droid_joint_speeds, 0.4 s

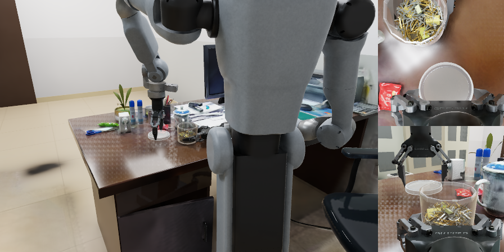R joints -62 79 -6 78 2 3 -37, 418 163 24, 34 91 -24, 94 -35 0, 90. L joints 133 55 -45 -102 -45 15 28, 402 288 39, 1 0 -100, -97 26 0, 97. Camera -690 288 498, 93 -12 -36, -13 -99 0

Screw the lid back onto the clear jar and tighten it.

[0.00, 0.00, 0.00, 0.00, 0.00, 0.00, 0.00, 0.51, -0.28, 0.07, -0.22, -0.18, -0.15, 0.22, 0.26, 0.44]
